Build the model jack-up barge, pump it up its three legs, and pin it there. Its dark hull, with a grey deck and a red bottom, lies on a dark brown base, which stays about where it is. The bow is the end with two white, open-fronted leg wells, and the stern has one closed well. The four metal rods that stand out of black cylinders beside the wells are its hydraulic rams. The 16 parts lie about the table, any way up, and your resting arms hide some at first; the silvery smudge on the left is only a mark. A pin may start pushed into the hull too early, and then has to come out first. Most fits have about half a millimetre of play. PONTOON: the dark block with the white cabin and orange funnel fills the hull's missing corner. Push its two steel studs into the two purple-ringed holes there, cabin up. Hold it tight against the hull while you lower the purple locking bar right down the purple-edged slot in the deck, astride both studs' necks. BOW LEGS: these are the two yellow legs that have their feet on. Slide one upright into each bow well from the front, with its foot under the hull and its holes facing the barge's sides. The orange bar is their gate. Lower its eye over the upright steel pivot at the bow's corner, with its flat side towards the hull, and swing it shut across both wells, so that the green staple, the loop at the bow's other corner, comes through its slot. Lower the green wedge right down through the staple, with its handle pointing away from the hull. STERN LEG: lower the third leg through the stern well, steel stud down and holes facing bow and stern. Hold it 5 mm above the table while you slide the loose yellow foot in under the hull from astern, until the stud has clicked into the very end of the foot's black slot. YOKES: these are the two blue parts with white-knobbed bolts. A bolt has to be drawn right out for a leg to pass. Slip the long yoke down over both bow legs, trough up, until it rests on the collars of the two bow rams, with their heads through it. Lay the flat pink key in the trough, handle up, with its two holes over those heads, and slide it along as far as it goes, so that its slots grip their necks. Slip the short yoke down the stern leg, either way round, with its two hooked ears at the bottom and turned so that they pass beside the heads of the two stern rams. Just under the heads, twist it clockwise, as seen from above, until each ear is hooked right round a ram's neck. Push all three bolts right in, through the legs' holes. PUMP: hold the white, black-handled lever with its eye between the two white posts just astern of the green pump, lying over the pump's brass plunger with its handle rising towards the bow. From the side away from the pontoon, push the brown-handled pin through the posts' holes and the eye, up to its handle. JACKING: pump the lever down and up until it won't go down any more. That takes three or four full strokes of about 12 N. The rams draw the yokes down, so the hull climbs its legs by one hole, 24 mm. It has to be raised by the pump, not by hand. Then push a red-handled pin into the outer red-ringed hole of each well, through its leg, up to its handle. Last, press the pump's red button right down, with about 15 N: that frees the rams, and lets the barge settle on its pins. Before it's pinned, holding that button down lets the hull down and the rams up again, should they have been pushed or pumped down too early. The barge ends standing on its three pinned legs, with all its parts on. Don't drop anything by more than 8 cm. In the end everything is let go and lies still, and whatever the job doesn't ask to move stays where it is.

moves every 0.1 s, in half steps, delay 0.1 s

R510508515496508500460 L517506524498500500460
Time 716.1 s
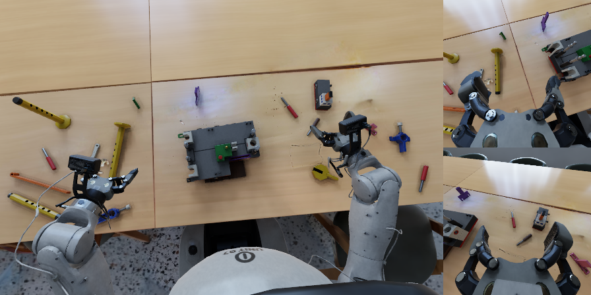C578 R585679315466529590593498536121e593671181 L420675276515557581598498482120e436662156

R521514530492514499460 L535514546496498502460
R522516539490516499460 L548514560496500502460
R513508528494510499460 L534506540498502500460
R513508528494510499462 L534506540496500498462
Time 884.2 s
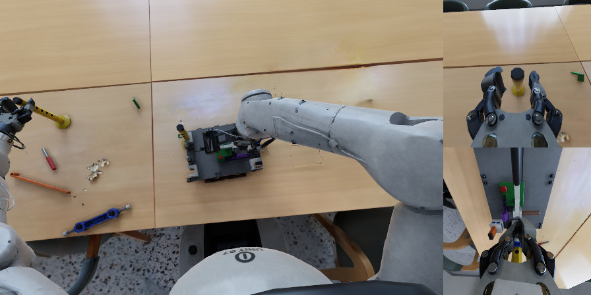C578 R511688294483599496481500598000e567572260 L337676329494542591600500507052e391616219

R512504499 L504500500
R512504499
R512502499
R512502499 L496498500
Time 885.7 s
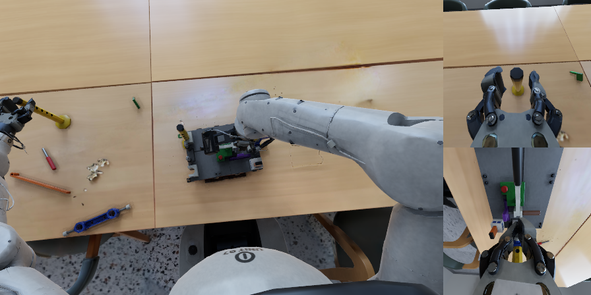C578 R510687293485599496481501598000e566571260 L337676329495542591600499506052e391616220

R488490499 L504500502
R492494499
R496496500 L502502500500500500460
L500502500500500500460
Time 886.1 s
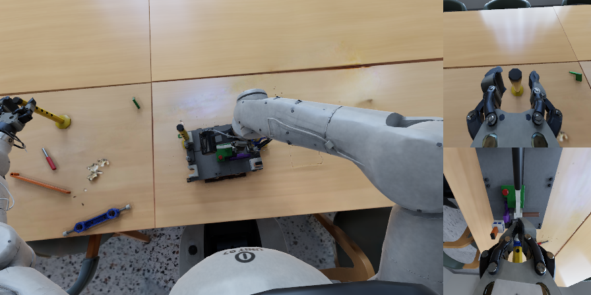C578 R509686293485599496481501598000e565571260 L338676329495542591600499506046e391616220

L500502500500500500461
L500502498498500500478
L502502500498500500478
L502502500500500500478
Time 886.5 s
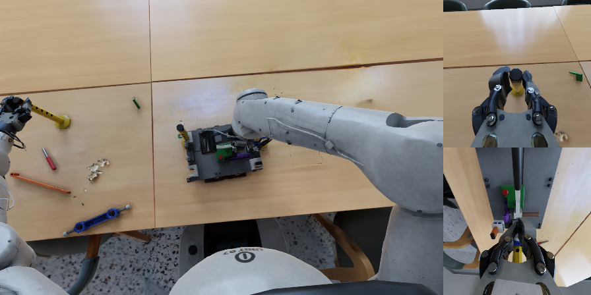C578 R509686293485599496481501598000e565571260 L338676329495542591600499506024e391616220

hold
hold
hold
hold
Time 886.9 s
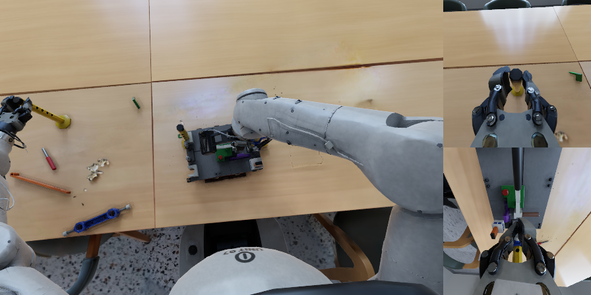C578 R509686293485599496481501598000e565570259 L338676329495542591600499506024e390615219

R492460499 L502458496
R482420498502502502500 L507416495
R499420508506512505540 L532422487504512498490
R527444511508522503540 L563464481506524499490
R541462513508524501540e550472483 L569492474504526498490
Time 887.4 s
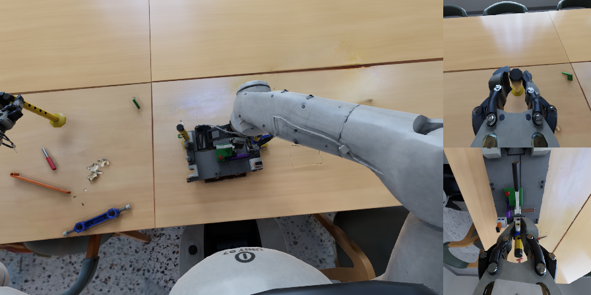C578 R508674293483599499487499599019e568563255 L342665327500541591600499501024e385607210

R541464511506522503523e552478484 L564496471502524498490
R539464508506524505510 L564500471504524498490
R541462511506524503500 L568502471504524498490
R529476507504514502500 L545502479502516498490
